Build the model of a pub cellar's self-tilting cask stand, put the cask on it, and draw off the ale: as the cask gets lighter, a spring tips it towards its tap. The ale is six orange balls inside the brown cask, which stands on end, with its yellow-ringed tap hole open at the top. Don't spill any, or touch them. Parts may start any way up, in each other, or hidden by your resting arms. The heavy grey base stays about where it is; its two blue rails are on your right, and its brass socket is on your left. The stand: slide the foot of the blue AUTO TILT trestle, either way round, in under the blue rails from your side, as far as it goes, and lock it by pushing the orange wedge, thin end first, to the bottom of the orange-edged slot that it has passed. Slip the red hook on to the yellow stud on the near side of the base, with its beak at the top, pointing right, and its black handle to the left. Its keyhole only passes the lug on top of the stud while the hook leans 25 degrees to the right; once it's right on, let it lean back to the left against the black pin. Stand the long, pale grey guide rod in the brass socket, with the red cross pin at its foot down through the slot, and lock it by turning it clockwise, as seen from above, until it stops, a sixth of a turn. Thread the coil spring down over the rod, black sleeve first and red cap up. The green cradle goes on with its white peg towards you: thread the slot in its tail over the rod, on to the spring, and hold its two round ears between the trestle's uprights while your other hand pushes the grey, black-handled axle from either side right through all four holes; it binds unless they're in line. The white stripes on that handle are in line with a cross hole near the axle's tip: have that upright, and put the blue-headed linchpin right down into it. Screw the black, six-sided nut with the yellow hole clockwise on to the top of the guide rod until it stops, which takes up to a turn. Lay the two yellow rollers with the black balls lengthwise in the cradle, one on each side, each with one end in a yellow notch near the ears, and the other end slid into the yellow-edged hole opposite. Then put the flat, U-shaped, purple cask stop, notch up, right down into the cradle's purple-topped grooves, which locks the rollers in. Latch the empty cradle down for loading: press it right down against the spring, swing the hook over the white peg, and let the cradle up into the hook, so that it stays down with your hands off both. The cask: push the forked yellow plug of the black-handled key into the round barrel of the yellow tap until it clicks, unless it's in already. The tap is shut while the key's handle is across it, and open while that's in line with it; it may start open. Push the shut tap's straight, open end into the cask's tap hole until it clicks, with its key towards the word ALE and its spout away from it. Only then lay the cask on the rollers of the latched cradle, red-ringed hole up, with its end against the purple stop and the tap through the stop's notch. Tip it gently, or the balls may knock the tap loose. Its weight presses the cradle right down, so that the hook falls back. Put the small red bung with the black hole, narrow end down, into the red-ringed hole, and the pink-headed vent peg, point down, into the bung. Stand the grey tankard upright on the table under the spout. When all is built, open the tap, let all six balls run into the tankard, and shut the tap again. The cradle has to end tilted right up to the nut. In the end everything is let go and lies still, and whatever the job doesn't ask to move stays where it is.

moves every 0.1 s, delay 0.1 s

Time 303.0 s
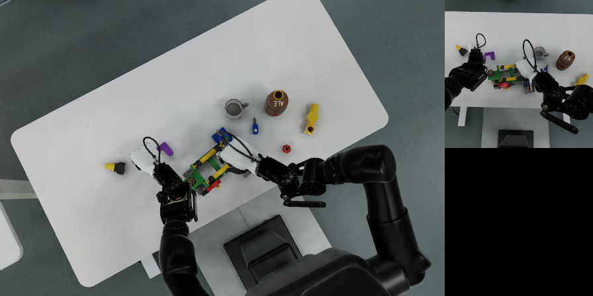C583 R507816276446570454435500576019e587727274 L446850284513598512434500576063e476759213

L500500500500500500460
L500500500500500500460
L500500500500500500460
L500500500500500500460
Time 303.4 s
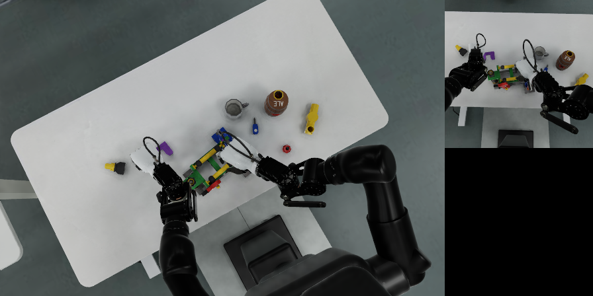C583 R507816276446570454435500576019e587727274 L446850285513598512434500576049e476759213

L500500500500500500460
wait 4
L500487499
L500473499
L497467500
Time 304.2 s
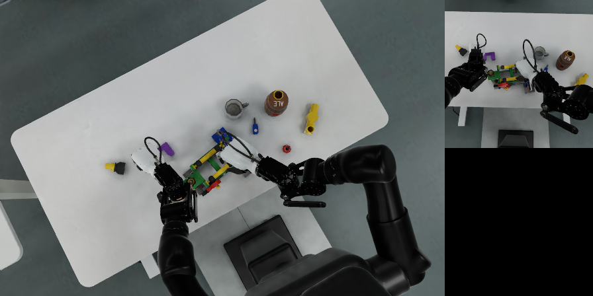C583 R507816276446570454435500576019e587727274 L447847284513599511435500576049e475756213

L497470500
L498483499
L497493500
hold
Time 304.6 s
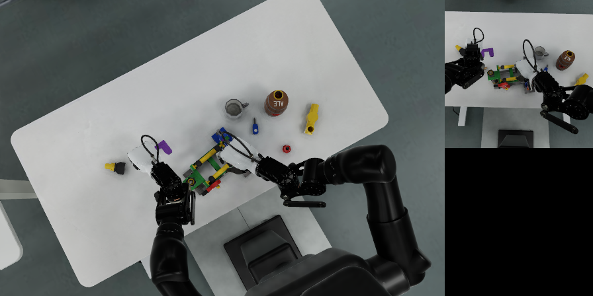C583 R507816276446570454435500576019e587727274 L447838284513598511435500576049e472747212

hold
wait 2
R500500500500500500520 L508490500502496492490
R500500500500500500520 L517481502503493485490
R500500500500500500510 L528465505506488475490
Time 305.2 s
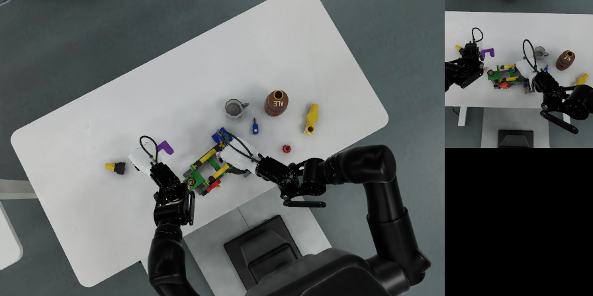C583 R507816276446570454435500576031e587727274 L449836284520597513432504573049e471744211

L539456506507484466490
L541449507508482463490e484470481
Re496495497 L542449506508482463490e486474481
Re496495497 L541449506508483464490
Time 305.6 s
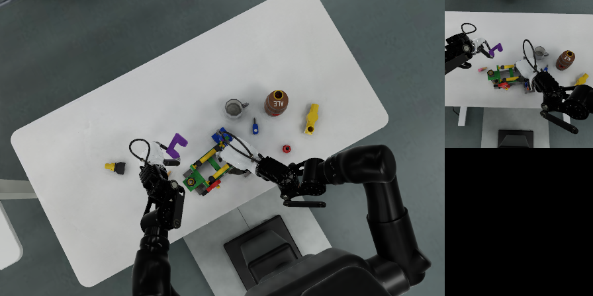C583 R507817276445570454435500576035e587727274 L466818286559574533426534557049e464735204

R498499498 L542450505508482463490
L542450505508482463490
L543451504507482462490e486494479
R503490507499499507500 L539457503506484465490e489497483
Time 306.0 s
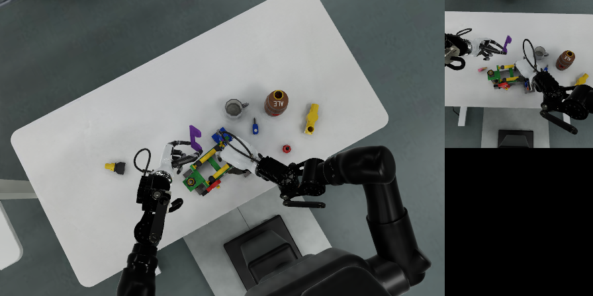C583 R507816276445570454435500576035e588726273 L485797289576528558441567545049e457731195

R504478514499497516500 L536460503506485470490
R509461529499495527500 L526471502505489478490
R513450537497494536500 L518482500503494485490
R518447546497495539500e572543512 L507493501501497493490
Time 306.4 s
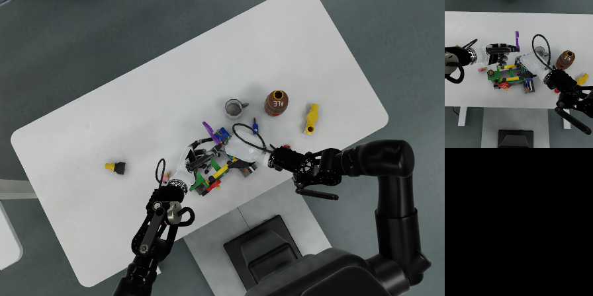C583 R506803281432549446430479569035e600730277 L499782290568494573463583542049e453731190

R520450549497495539500e557554505 L502499500
R516462543497498532500 L502506497
R509478527497498524500 L502502498
R494491504498498512500 L501501499
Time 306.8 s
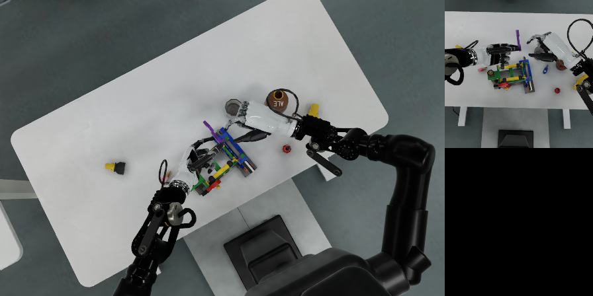C583 R510780296422506438444447564035e618746280 L499781291566490574466584542049e453732189

R486506490e496520499
R489502489e499514499
R499508496
R500503499
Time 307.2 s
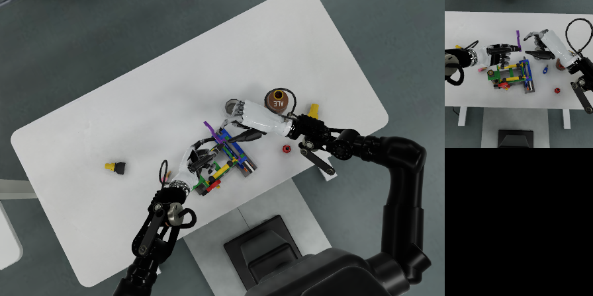C583 R507779295423501437447444564035e617753280 L500781290567491574466584542049e453732189

hold
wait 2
R495500495
R490500490
R488499488
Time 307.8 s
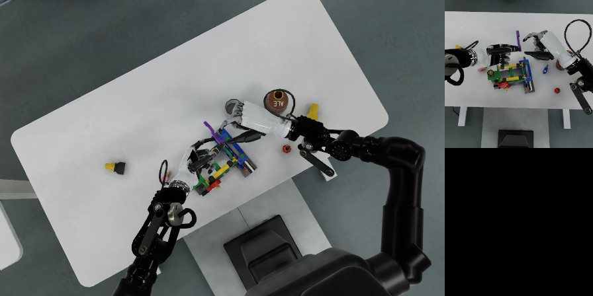C583 R505779294422501437447445565035e617754280 L500781290567491574466584542049e453732189

R489499489e498511499
R493499494501499500462e501511498
R500506498499500499462
R501502501500501500483
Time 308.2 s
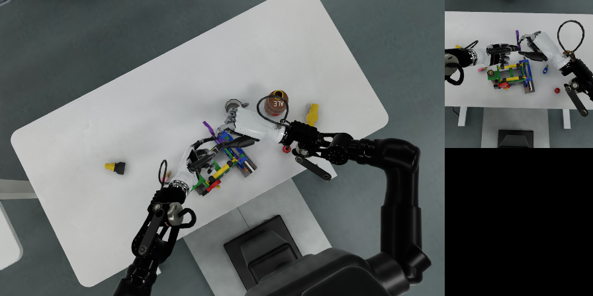C583 R502779290423501436447444563022e616756279 L499781291566491574465584541049e453732189

R501501502500501500483
R500501502500500500483
R500501502
R500501502
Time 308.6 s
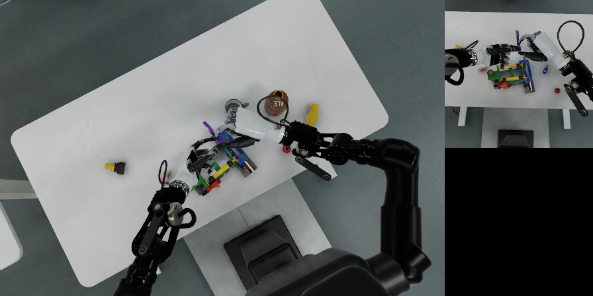C583 R502779290423501436447444563022e616757279 L499781291566491574465584541049e453732189

hold
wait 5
L501500500501500500522
L501500500501500500522
L501499500500500500517
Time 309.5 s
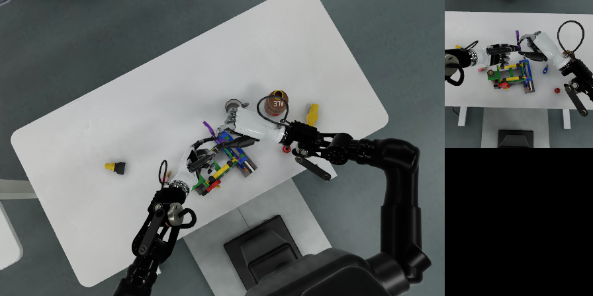C583 R502779290423501436447444563022e616757279 L500781290567491574465584542054e453732189

L498500501500499500505
hold
hold
hold
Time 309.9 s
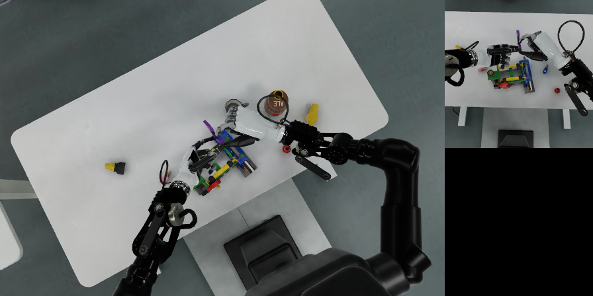C583 R502779291423501437447444564022e616757279 L500781290567490574466584542060e453732189

L493496502
L487492505
L476486509
L469483511
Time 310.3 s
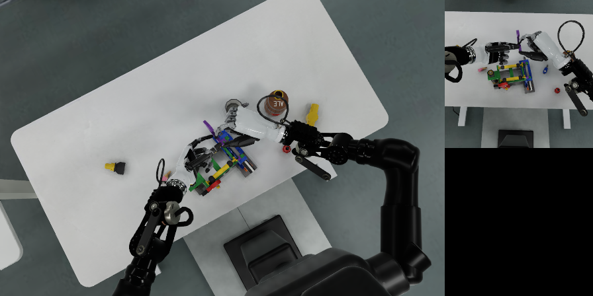C583 R502779291423501436447444564022e616757279 L497779292567490574466584542060e453732189

L472484510
L479488507
L489494504
L497499501e503494502
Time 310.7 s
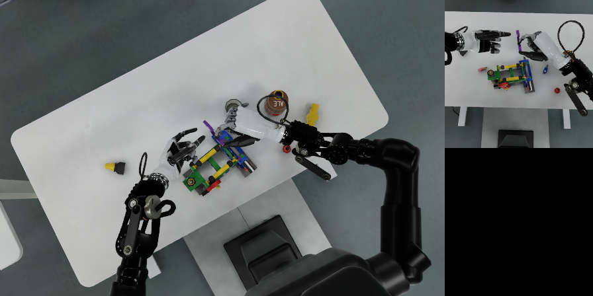C583 R502779291423501436447444564022e616757279 L486773295566490574466584542060e453730189

Le503494502
hold
hold
hold
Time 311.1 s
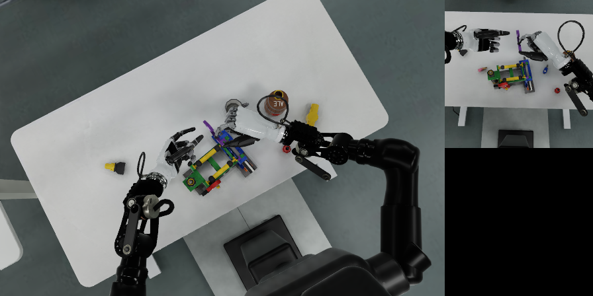C583 R502779291423501436447444564022e616757279 L486773295566490574465584542060e454729189

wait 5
R505509500491499499490 L493502492501504506500
R510518500482497497490 L485504484503508513500
R518534501471495495490 L469507472505512523500
R523542503462495495490e513527490 L461509463506516530500
R526549503458494494490e511531488 L456508459507517532500
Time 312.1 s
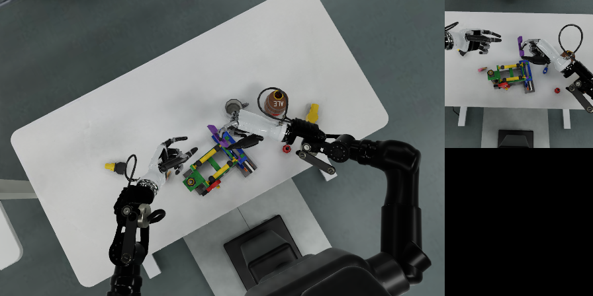C583 R506787290427482434440470574022e618762278 L479776286578506562453571553060e452726184

R526553500457494493490 L456508458508519533500e495484467
R520546500466495495490 L456509458508519534500e496487466
R514539499474496497490 L457509457507518534500
R506531499486498498490 L458509457507518533500
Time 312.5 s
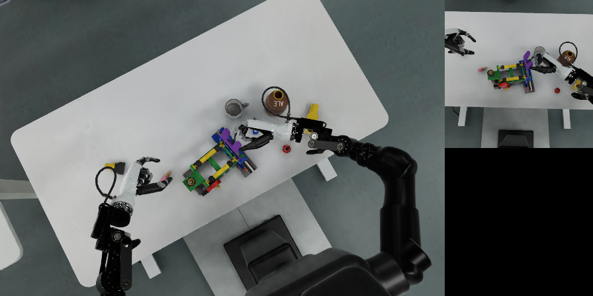C583 R516806291430454446433517572022e619772274 L462781268581543540444536575060e450721170

R500526498497500499490e492521490 L458509457508519533500
R498513498e497516491 L458509457508519532500
R500509496 L458509456508518532500
R501503499 L462509460507516529500
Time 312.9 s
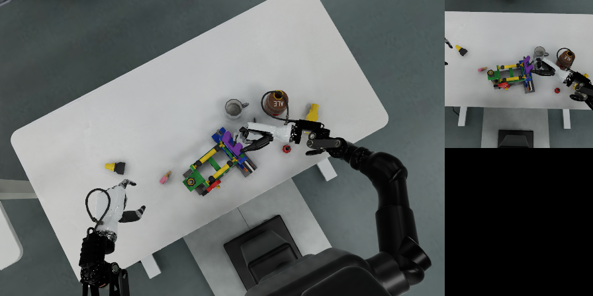C583 R516813290430450449433523570022e617779271 L444785250559577524461501592060e449722153

L466508464506515526500
L475506474505510519500
Re503506495 L483504482503506512500
Re503506495 L492501491502503506500
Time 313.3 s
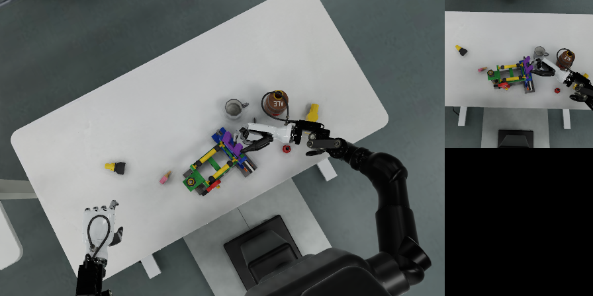C583 R516813290430450449433523570022e617779270 L433789237534592521483484597060e450726140

R501505498 L497500497
hold
R499497501
R500498501 L498500500
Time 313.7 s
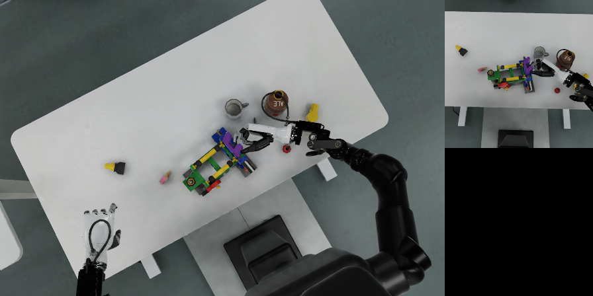C583 R516814290429451449433524570022e617780270 L432789236532592522485482597060e451727138

L498500500
hold
hold
hold
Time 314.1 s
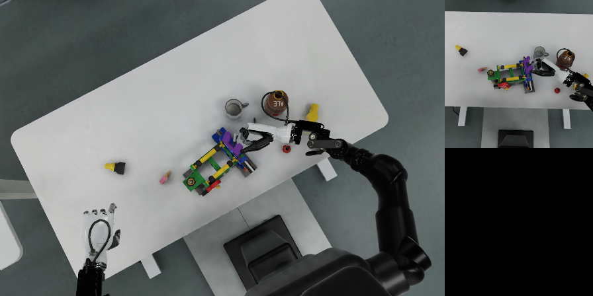C583 R516814290430451449433523570022e618780270 L431789236531592522485482597060e451727138

hold
R499501498506500497490
R499502496512500495490
R500501496516499495490
R499501496519499494490
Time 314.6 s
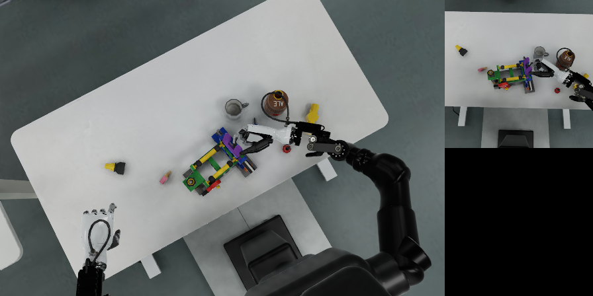C583 R516815289428460444434518573022e620779270 L431789236531592522484482597060e451727138

R499500495519500494490
R499499495519500494490e511493501
R499502497515500496490e508497500
R500505497509500497490
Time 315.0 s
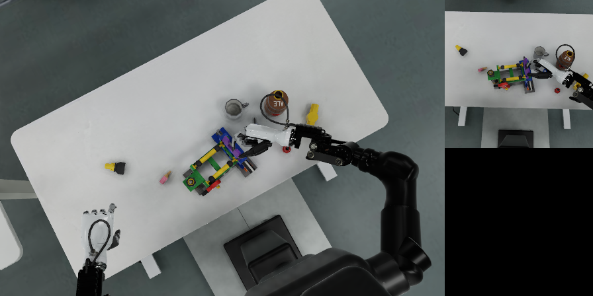C583 R515816286425484435434503575022e623775271 L431789236531592522484482597060e451727138

R501504498504500498490
hold
hold
hold
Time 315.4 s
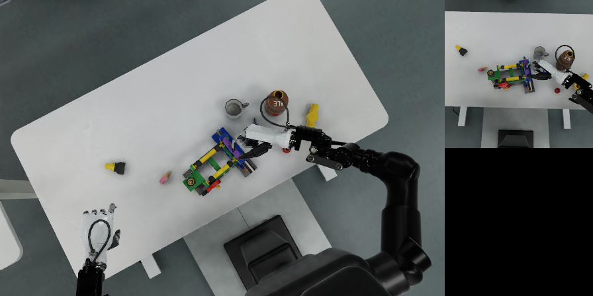C583 R515817286425489435434501575022e624775271 L431789236531592522484482597060e451727138

hold
R500500500
R499501500
R499503500
R499502500
R500502499
R500503499
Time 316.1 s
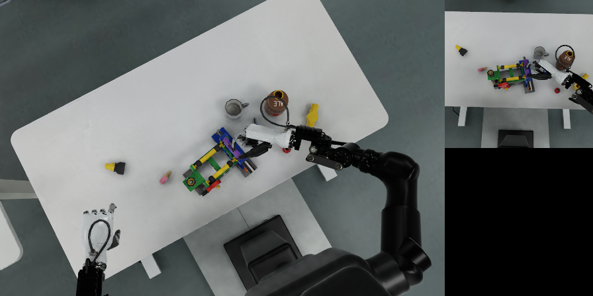C583 R515818286425489435434500575022e623775271 L431789236531592522484482597060e451727138

R499504499
R499503499
R500503498
R500504499
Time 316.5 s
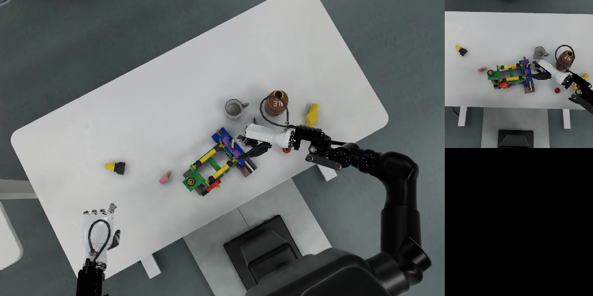C583 R515818286425489435434500575022e623776271 L431789236531592522484482597061e451727138

R500505499
R500505498
R500500500
R500500500500500500490
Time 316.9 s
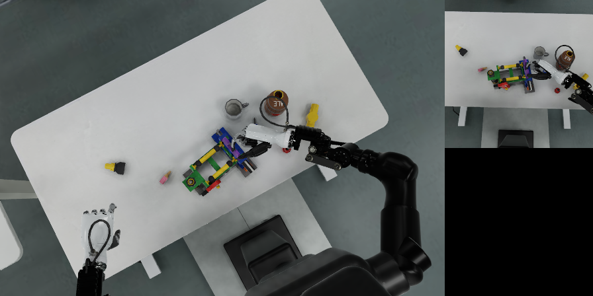C583 R515818286425489435434499575022e623776271 L431789236531592522484482597061e451727138

R501500500
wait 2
R500499498
R501498497500500499490
hold
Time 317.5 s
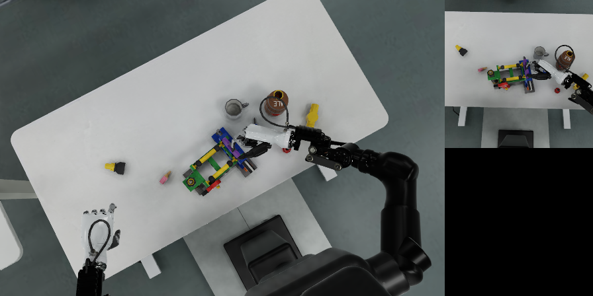C583 R515818285425489434434499575022e623776271 L431789236531592522484482597061e451727138

hold
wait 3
R499501500
R499502500
R499502500
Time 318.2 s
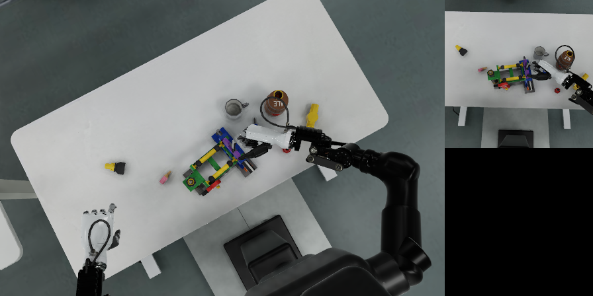C583 R515818285425489435434500575022e624775271 L431789236531592522484482597061e451727138

R499503499
R499503499
R499503499
R500503499
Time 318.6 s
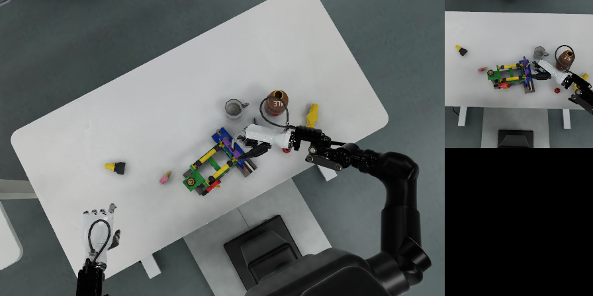C583 R515818286425490435434500575022e623776271 L431789236531592522484482597061e451727138

R500504499
R500504499
R500500500
hold
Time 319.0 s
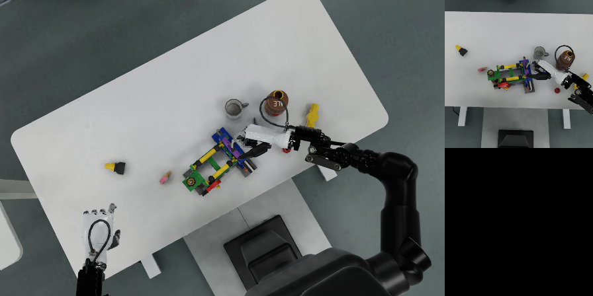C583 R515819286425489434434499575022e623776271 L431789236531592522484482597061e451727138

hold
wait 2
R501499501
R502498501
R501498501
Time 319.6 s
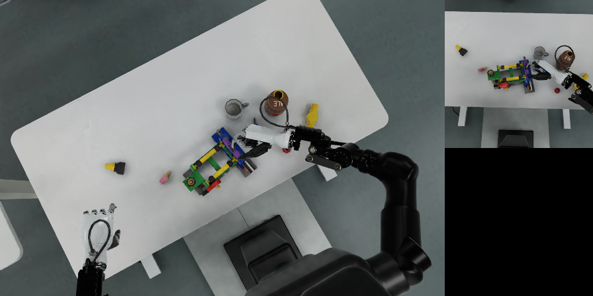C583 R515819286425489434434500575022e623776271 L431789236531592522484482597061e451727138

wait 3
R500501500
R500502500
R500503500
R500503500
R500504499
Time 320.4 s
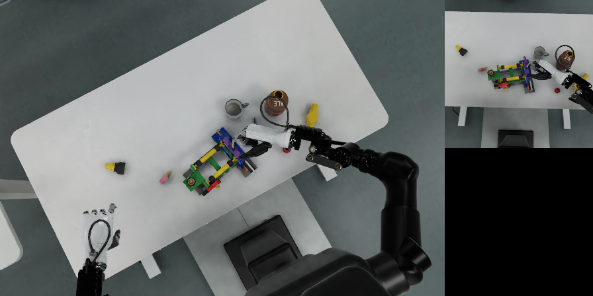C583 R515818286425489434434500575022e623776271 L431789236531592522484482597061e451727138

R500505499
R500500500
hold
hold
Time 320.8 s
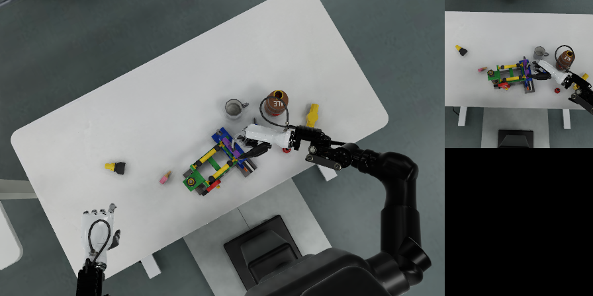C583 R515819286425489434434500575022e623776271 L431789236531592522484482597061e451727138

hold
hold
R499499500
R499498500
R499498500
